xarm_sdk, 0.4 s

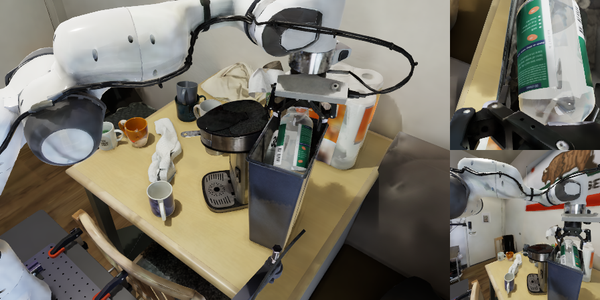R 639 -349 400, 2 1 -100, -43 90 0, 90. Camera 11 -627 936, 58 46 -68, 62 -78 0
arm.set_servo_cartesian([639.1, -349.5, 400.2, -179.9, 1.3, -154.2])
arm.set_gripper_position(849)

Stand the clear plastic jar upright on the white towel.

arm.set_servo_cartesian([639.6, -344.2, 385.3, -180.3, 3.1, -154.1])
arm.set_gripper_position(850)
